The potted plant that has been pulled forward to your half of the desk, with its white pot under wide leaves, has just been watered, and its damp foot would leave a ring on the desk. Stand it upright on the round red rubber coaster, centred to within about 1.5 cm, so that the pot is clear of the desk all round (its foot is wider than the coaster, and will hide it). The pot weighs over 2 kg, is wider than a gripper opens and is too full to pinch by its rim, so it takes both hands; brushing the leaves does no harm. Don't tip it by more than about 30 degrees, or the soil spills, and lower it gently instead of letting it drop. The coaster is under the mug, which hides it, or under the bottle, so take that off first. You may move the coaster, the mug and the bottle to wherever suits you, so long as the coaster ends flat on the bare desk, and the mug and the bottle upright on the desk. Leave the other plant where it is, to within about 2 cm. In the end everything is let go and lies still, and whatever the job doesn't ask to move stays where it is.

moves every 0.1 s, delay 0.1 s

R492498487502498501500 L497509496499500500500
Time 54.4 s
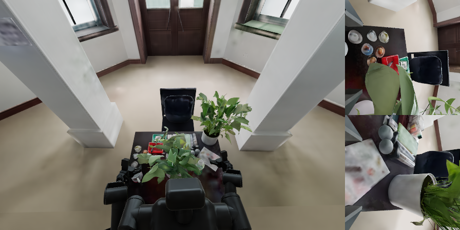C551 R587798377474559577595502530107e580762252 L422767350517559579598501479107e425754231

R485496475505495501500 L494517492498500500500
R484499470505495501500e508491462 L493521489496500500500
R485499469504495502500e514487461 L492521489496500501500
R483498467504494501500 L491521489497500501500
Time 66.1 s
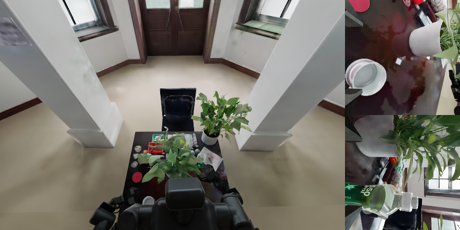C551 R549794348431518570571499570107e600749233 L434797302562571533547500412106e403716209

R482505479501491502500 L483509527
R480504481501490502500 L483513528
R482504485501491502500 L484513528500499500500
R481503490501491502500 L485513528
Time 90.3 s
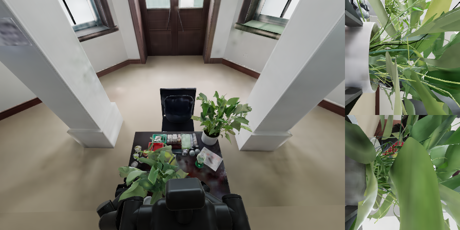C551 R480786325403480511511500599107e584761269 L460785325598480501501500400107e405747264

R490485495502498504490 L506496498
R490485496501498504490 L506495498
R490485496501498503490 L506496498
R490485496502499503490 L506496498
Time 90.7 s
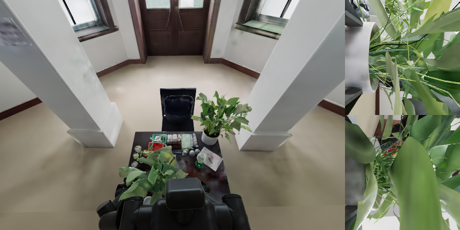C551 R479786325403480511511500599107e584761268 L460785325598479501501500400107e404747264

R490485496502499504490 L507496498
R491486496502499504490 L507496498
R491486496502499504490 L507496498
R491485496502498504490 L507496499
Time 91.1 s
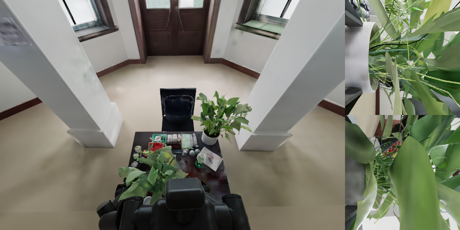C551 R479786324403480511511500599107e584761268 L460785325598480501501500400107e404747264

R491485497502498504490 L507496499
R490485497502499504490 L507496499
R490486496502499504490 L507496498
R490486496502498504490 L507496498
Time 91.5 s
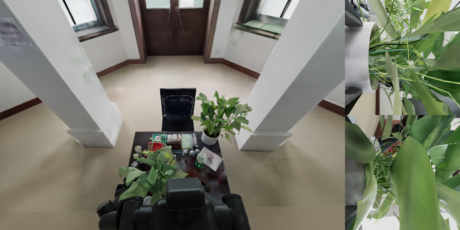C551 R479786325403480511511500599107e584761268 L460785325598480501501500400107e404747264

R490485496502498503490 L507496499
R490485497502499503490 L507496499
R490485496502499504490 L507496499
R491485496502498504490 L507496498
